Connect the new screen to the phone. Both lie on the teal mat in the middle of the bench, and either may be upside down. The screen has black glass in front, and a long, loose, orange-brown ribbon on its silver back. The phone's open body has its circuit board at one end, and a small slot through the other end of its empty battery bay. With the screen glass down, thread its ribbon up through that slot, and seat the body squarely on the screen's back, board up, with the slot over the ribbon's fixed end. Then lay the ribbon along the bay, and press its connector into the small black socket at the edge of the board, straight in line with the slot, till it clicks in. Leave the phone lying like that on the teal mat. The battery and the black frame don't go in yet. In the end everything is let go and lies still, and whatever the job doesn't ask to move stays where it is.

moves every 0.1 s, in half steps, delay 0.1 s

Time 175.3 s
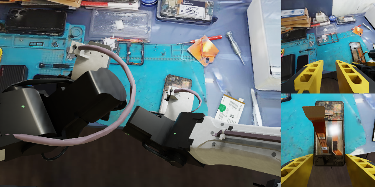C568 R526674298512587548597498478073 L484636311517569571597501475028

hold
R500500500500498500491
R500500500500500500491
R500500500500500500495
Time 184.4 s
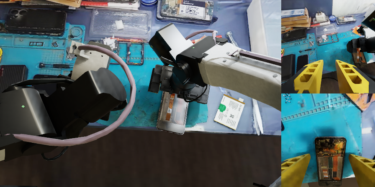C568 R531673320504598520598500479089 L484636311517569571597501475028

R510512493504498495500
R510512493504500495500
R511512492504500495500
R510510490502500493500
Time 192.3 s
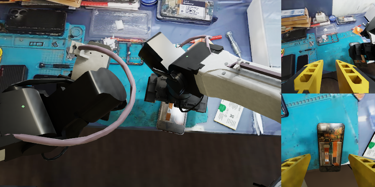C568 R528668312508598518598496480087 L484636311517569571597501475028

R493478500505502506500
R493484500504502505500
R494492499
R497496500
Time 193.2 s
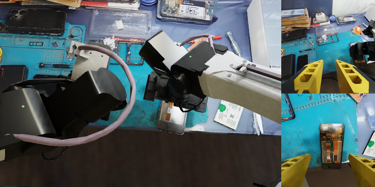C568 R527665312506598520598499479087 L484636311517569571597501475028

R498502501500500500460
R498504501500500500460
R500506500500500500460
R500506500497500500463
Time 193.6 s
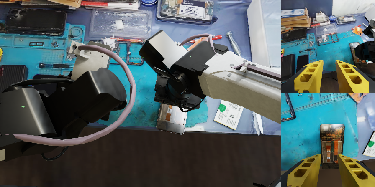C568 R527665312505598520598499479016 L484636311517569571597501475028

R502508499497500500484
R501510502
R501512502
R502516503494500499500
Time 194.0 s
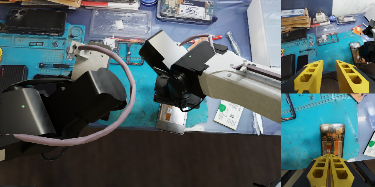C568 R527665312505598520598499479000 L484636311517569571597501475028

R504522505494500499500
R504528512490500500500
R508536517487500500500
R508540521486498498500
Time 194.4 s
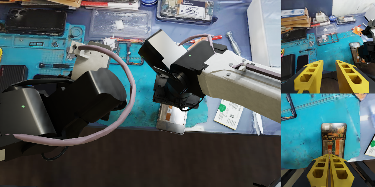C568 R526666313504598517598500479000 L484636311517569571597501475028

R510536523486498498500
R508532521487498500500
R508526514490498500500
R511526512489498498500
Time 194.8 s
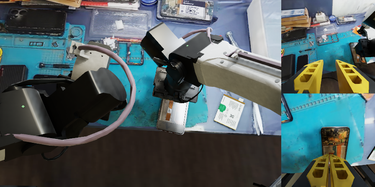C568 R527669316503599513598500479000 L484636311517569571597501475028

R511526514489496498500
R513526518488498497500
R514526515488498497500
R512524509490498497500
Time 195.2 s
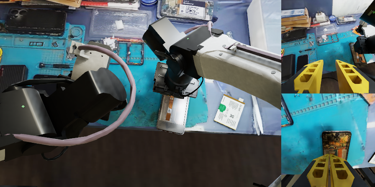C568 R527669318502599511598501479000 L484636311517569571597501475028

R510522503492498499500
R510522500493498498500
R511522502493498498500
R513522500492498496500
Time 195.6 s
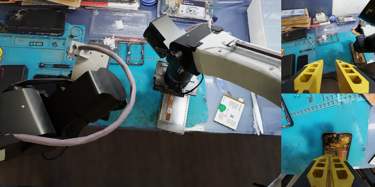C568 R526670319501600510598501479000 L484636311517569571597501475028

R513522500494498495500
R510518500495498496500
R506510501
R504504499
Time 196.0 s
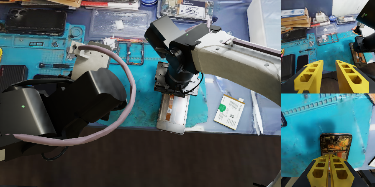C568 R528672319502600507598499480000 L484636311517569571597501475028

hold
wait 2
R501502502
R504502505
R504500509
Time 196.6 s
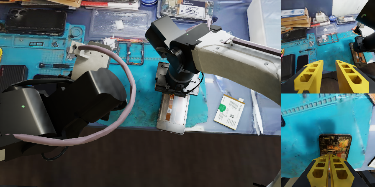C568 R528672319502600507598499480000 L484636311517569571597501475028

R506498511
R502498509
R501498504
hold
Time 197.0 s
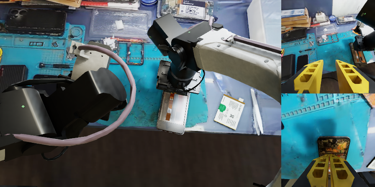C568 R529673320502600507598499480000 L484636311517569571597501475028

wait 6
R500504500
R500508500
R502512499
R504514495
R504516492496500498500
R506518491
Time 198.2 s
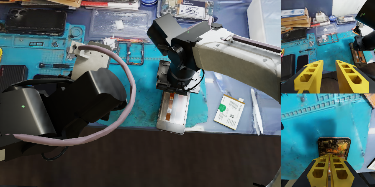C568 R529673320502600507598499480000 L484636311517569571597501475028

R507518490
R507520490
R506520488
R506520488495500496500
R508520487495502496500
R506520488
R506520488
R507520490
R507520490
R507516490
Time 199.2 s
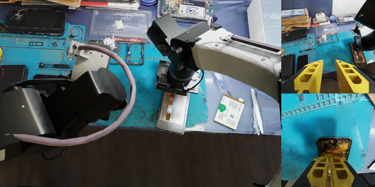C568 R529674320502600506598499480000 L484636311517569571597501475028

R507516490
R507516490
R507516490
R507516490
R507516490
R506516488
R507516490
R507516490
R507516490
R504506495498500497500
R500496500499500498500
R501492502
R498488504
R500488503503500500500
R503490500
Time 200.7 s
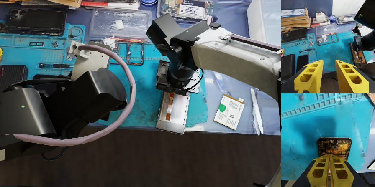C568 R529674320503600506598498480000 L484636311517569571597501475028

R504490499
R505490496
R505490496
R505490496
R505490496
R505490496
R505490496
R506490498
R503490500
R501490504
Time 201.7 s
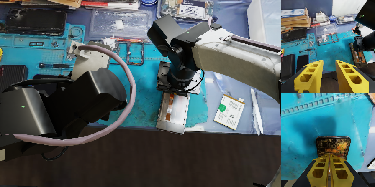C568 R529674319503600505598498480000 L484636311517569571597501475028

R499490506
R499490506
R499492506
R498494504
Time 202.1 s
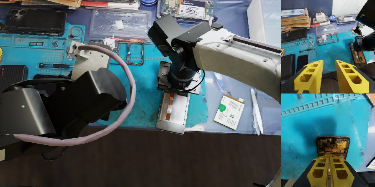C568 R529673320503600506598499480000 L484636311517569571597501475028

R500498503
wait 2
R500502503
R500506503
R502510499
R503514498
R504516495497500500500
R504518495
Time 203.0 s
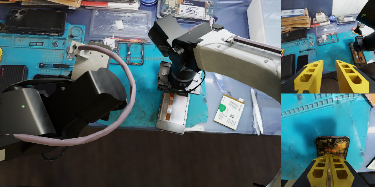C568 R530673319503600506598498480000 L484636311517569571597501475028

R502516496496500498500
R502518493
R502518493
R502518493
R502518493
R502518493
R502518493
R502518493
R502518493
R502516493
R502516493
R502516493
R502516493
R502516493
R502516493
R502516493
R502516493
R500502497
R497486502499500498500
R496470498509500498500
R491452494520500497500
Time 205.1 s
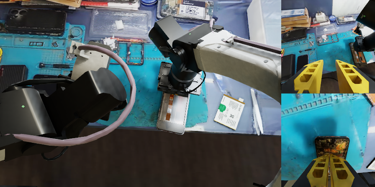C568 R530674319503600506598498480000 L484636311517569571597501475028

R492436486534502495500
R488420477544500495500
R487436490536502498500
R496458501524504499500
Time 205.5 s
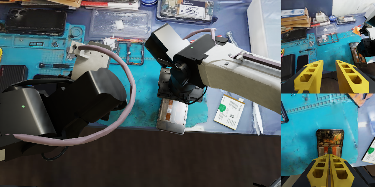C568 R529666315506598521598498482000 L484636311517569571597501475028

R499478508514506499500
R497482502507502500500
R491480504508500501500
R490480503507500502500
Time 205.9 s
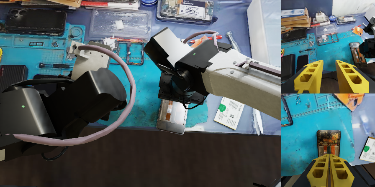C568 R530666315508597524598496479000 L484636311517569571597501475028

R491480504507500502500
R494482505
R495488504
R495492504
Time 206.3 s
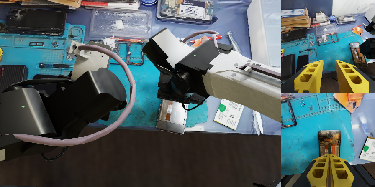C568 R530664316508596526598498479000 L484636311517569571597501475028

R495494504
R495494504
R495494504
R497496502
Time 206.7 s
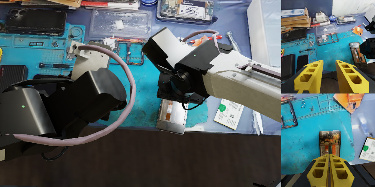C568 R529663316508596527598498479000 L484636311517569571597501475028

hold
hold
R511464484498500501540
R523430468498500501540
R524400462504500505540
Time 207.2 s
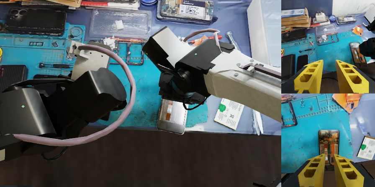C568 R532659312510597524598495479039 L484636311517569571597501475028

R521392464506500508540
R510434477504500505531
R502476493502500503511
R497506500
